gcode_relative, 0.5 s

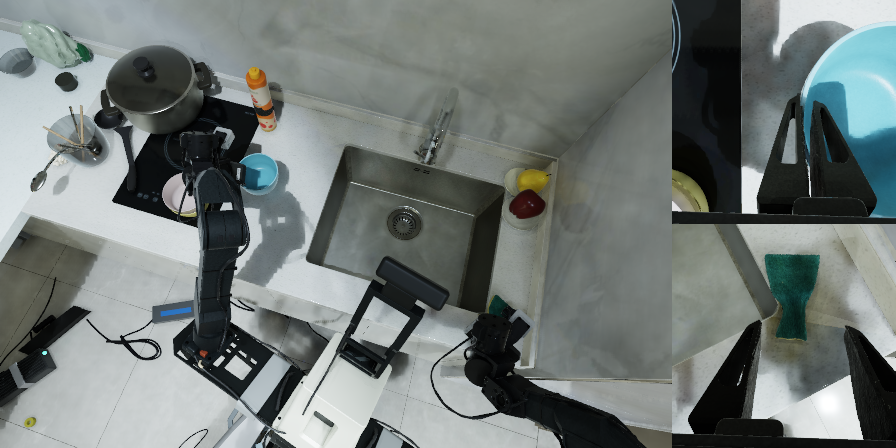R 313 -235 107, 69 -17 -71, -25 -97 -1, 49. L 337 517 111, 65 8 -76, 22 -97 8, 4. Camera 36 23 1006, 31 19 -93, 53 -85 0

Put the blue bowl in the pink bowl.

T1 G91 G1 X0.0 Y0.0 Z0.0 A0.0 B0.0 C0.0 S49.7
T2 G91 G1 X-51.2 Y37.4 Z19.4 A0.3 B-0.1 C-1.5 S0.0
